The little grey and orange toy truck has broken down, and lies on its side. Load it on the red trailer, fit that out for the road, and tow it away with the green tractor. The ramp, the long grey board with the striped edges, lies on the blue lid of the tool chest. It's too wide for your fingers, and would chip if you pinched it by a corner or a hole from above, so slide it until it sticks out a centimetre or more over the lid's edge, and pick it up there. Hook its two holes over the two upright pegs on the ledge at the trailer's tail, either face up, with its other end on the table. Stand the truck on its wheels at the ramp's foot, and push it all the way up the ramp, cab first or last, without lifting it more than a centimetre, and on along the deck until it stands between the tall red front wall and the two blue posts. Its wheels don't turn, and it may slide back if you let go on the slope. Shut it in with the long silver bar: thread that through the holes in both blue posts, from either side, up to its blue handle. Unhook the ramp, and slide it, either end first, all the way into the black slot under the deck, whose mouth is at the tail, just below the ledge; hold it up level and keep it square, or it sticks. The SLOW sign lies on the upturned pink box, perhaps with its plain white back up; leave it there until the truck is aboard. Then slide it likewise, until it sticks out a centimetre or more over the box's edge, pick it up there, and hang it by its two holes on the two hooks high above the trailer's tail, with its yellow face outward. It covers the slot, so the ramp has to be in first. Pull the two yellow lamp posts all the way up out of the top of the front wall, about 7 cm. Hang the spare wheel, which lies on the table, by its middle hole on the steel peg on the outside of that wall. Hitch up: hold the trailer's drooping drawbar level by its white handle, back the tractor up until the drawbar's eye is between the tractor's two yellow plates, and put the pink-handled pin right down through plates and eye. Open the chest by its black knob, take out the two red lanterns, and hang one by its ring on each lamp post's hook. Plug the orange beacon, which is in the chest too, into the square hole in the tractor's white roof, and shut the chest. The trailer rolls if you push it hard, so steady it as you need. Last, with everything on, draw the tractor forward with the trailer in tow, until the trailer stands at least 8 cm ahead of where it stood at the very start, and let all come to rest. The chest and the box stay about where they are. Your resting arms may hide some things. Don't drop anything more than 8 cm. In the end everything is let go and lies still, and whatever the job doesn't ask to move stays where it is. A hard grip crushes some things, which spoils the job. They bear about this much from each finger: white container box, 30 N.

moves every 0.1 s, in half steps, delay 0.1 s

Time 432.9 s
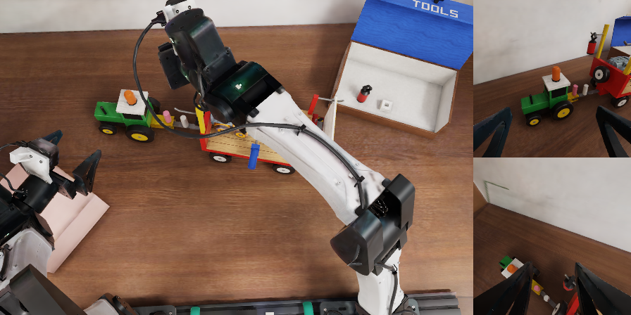C569 R474647364459550576589504546045 L424677327545516588589501455089

R595442505503518505500
R577444506506516505500
R579446502506516505500
R585458500503518505500
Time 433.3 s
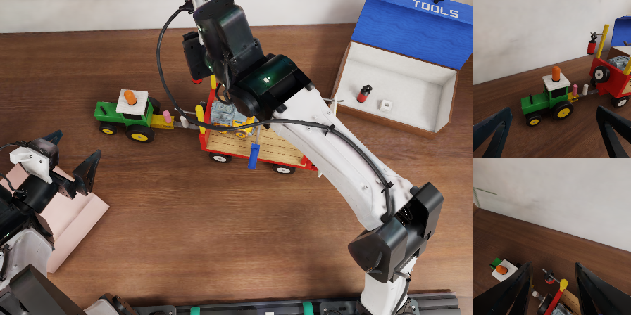C569 R485642365464550579592505539045 L424677327545516588589501455089

R597462499502522503500
R582460502505518504500
R580472496503520505500
R583492490501520504500
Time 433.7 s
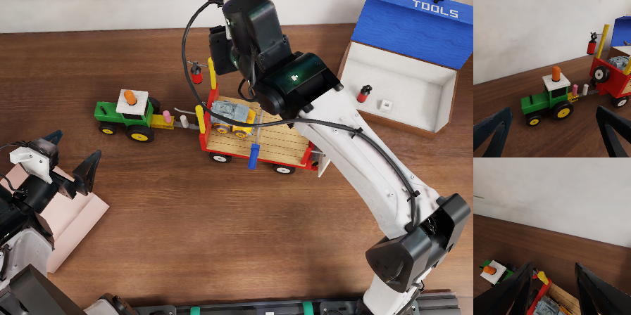C569 R497641365470551580595506531045 L424677327545516588589501455089

R569494491502518503500
R563500493503518505500
R558508489503518505500
R570522481501520504500
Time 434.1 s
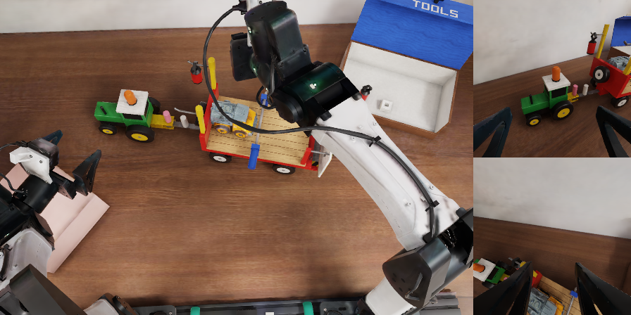C569 R506646363475554581597508524045 L424677327545516588589501455089

R577526481499522506500
R583520480499522506500
R589512481502522506500
R578502483503518505500
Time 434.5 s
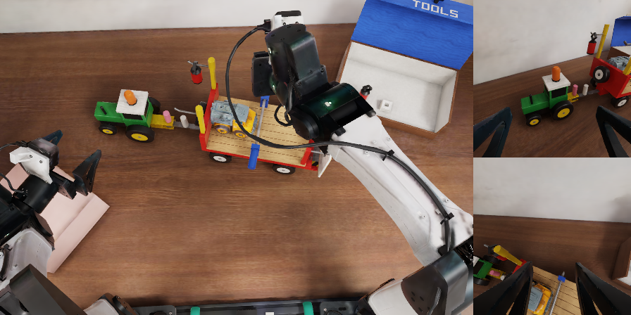C569 R518655360482557580598510515045 L424677327545516588589501455089

R578502483502518506500
R581504484502518506500
R587508482499518506500
R563500486502512506500
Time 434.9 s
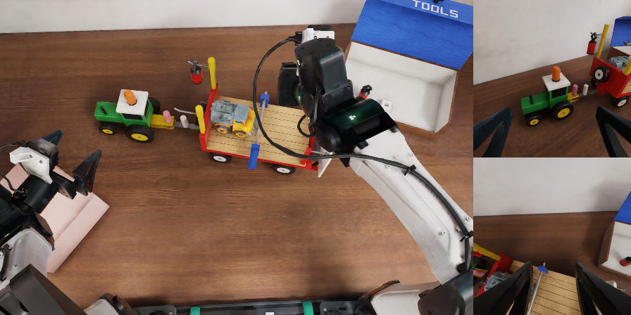C569 R531659357490559580599511504045 L424677327545516588589501455089

R557504488502512506500
R561512487499512506500
R576522487499516506500
R559510491501512504500
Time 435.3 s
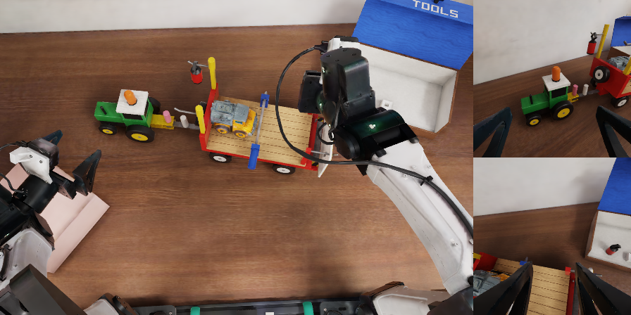C569 R540663355494561579599513498045 L424677327545516588589501455089

R556512490501512504500
R561516490499512506500
R574524488499516506500
R556512493501512504500
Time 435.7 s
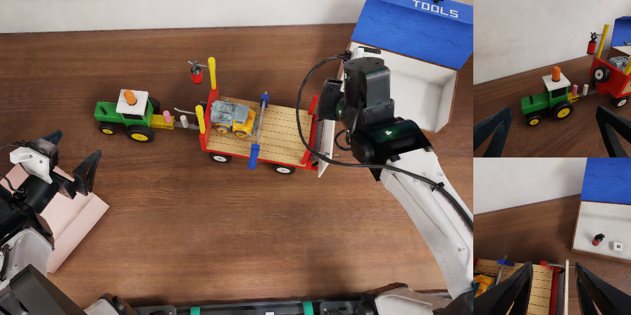C569 R553669353500564577598514488045 L424677327545516588589501455089

R553514493501510504500
R559516491501512504500
R573526486499514506500
R555516492501510504500
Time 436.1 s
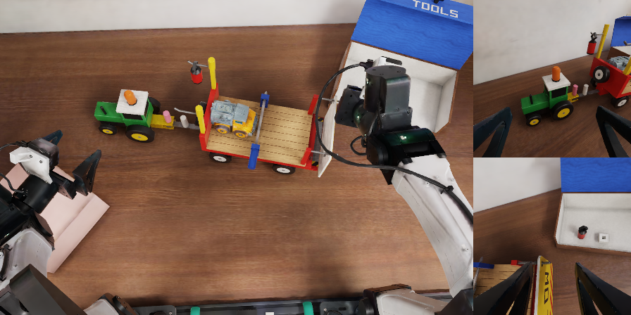C569 R563675351505567574597516479045 L424677327545516588589501455089

R554512487501508502500
R559510484501508502500
R575514478498510501500
R553506486503506501500
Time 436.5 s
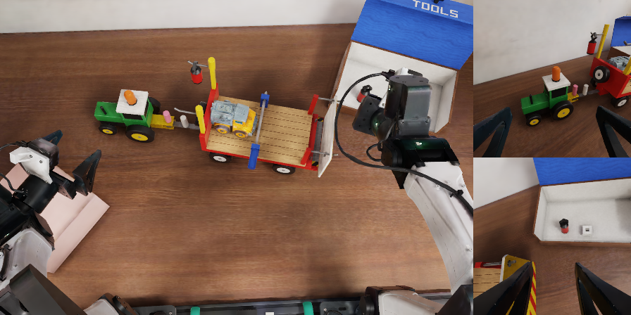C569 R574680348510570571594517471045 L424677327545516588589501455089

R548510489502504499500
R554516487501502497500
R557518488501504497500
R536530507502498492500
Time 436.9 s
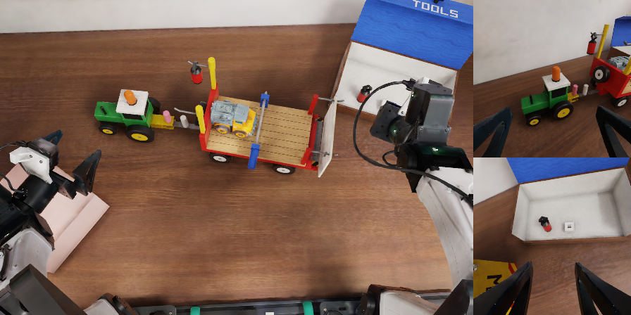C569 R582684346512570570592518466045 L424677327545516588589501455089

R515542529504490488500
R496560544500486483500
R484576547495486482500
R487554531494490485500
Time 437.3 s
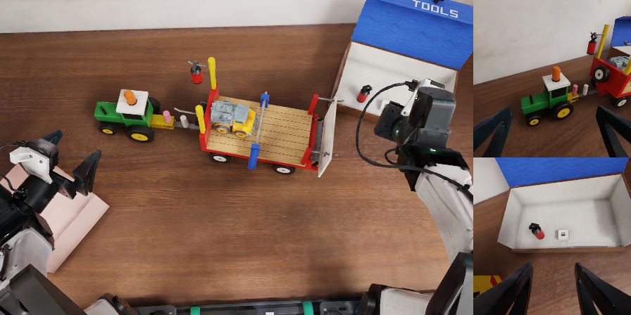C569 R585691352514567573594514470045 L424677327545516588589501455089

R478542532497490485500
R480532535501490484500
R478536539499490484500
R483532531497494485500
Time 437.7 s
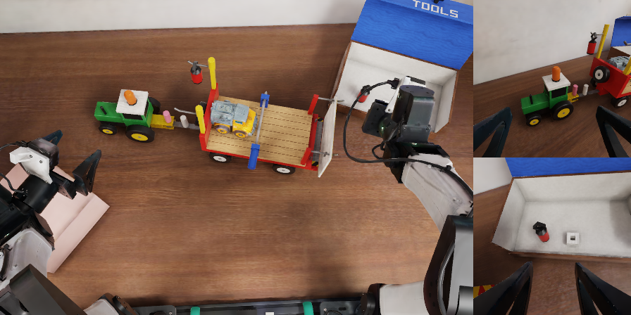C569 R581699357512567573596510475045 L424677327545516588589501455089

R487518531501494487500
R489504534504496488500
R491500533505496489500
R489494534505496489500
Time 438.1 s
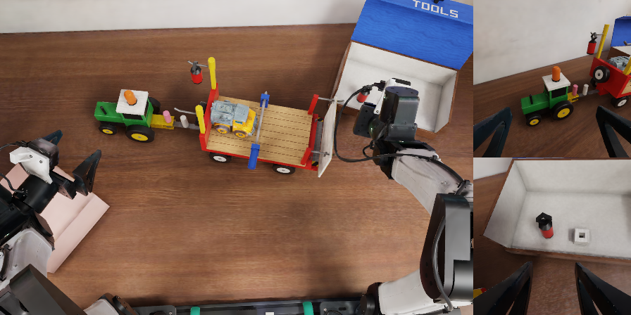C569 R579704359513568572597506477045 L424677327545516588589501455089

R492488534508496490500
R493486536508498490500
R493490536508498490500
R492490534506498491500
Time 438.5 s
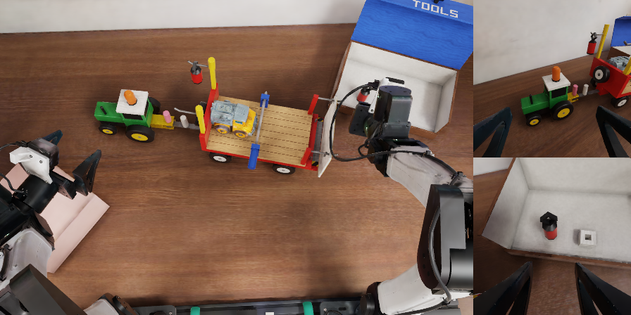C569 R577706361513568572598504478045 L424677327545516588589501455089

R495486528506498491500
R498480526507498493500
R500480524507498493500
R497480524505498494500
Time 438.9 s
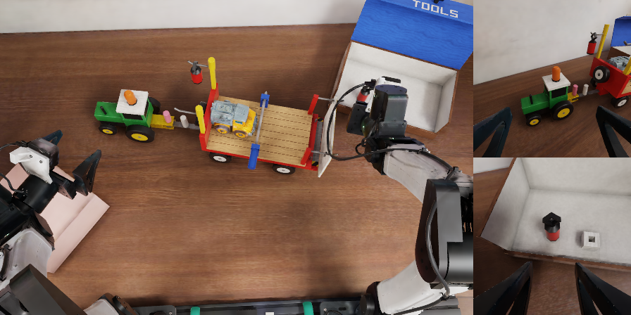C569 R577706362514568572598503479045 L424677327545516588589501455089

R499480523507498495500
R498484518507500495500
R500494510
R501498504
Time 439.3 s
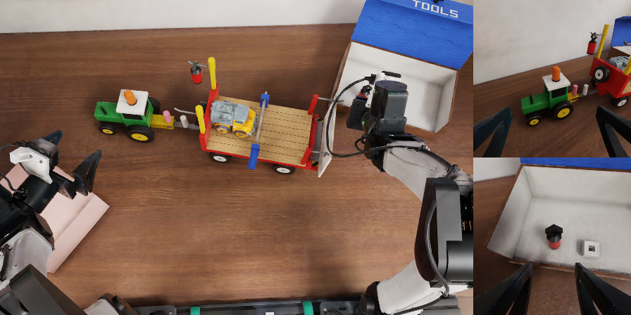C569 R577704364515565574598502479045 L424677327545516588589501455089

hold
hold
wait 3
R504518519500496500500
R509534538
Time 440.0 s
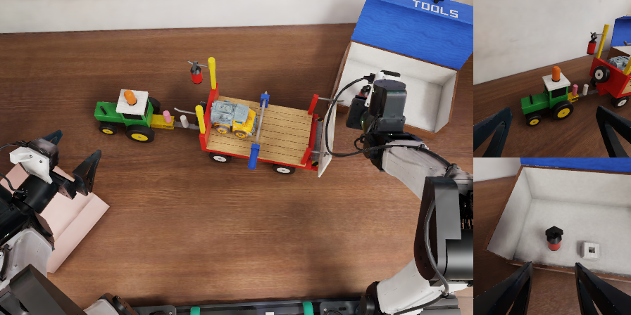C569 R577704366515564575598501479045 L424677327545516588589501455089

R507536532498494501500
R508536526497494502500
R508526529499494503500
R511524531
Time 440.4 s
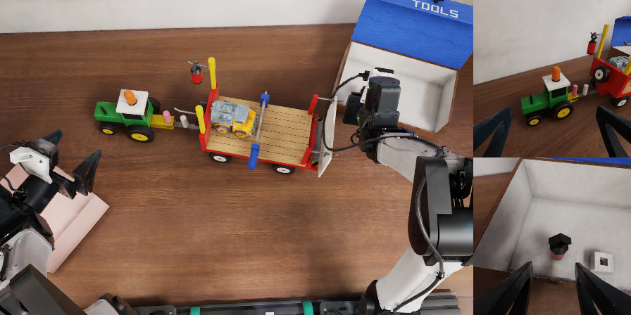C569 R577710372514564575598500482045 L424677327545516588589501455089

R512524521
R510522515
R510516515
R510514515
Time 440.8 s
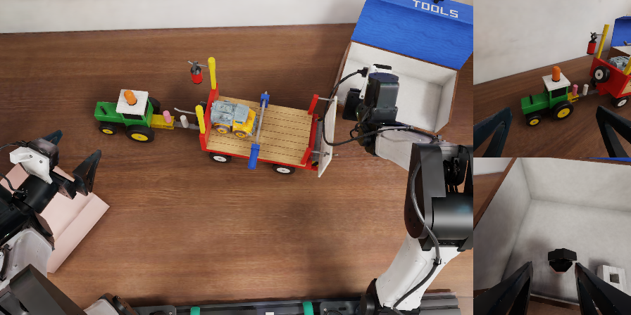C569 R577713375513565575598500483045 L424677327545516588589501455089

R509514513
R511514512
R511516512
R510514510
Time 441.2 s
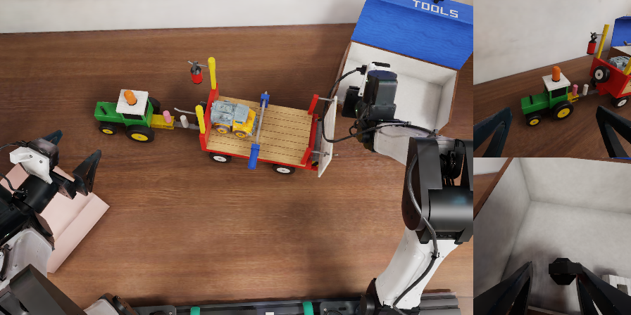C569 R578715378513565575599500483045 L424677327545516588589501455089

R508512504
R507506500
R509504499
R509504499
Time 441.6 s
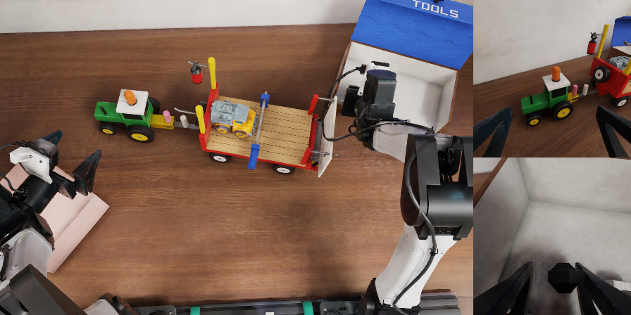C569 R578716378513565575599500483045 L424677327545516588589501455089

R509504499
R506504498
R502504499
hold
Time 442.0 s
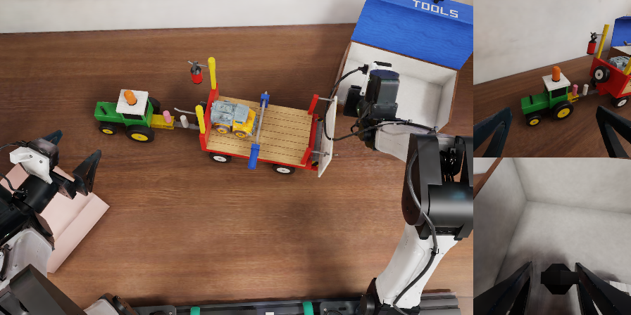C569 R579716379512565575599501483045 L424677327545516588589501455089

hold
hold
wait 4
R502502499499500498495
R502500499499500498495
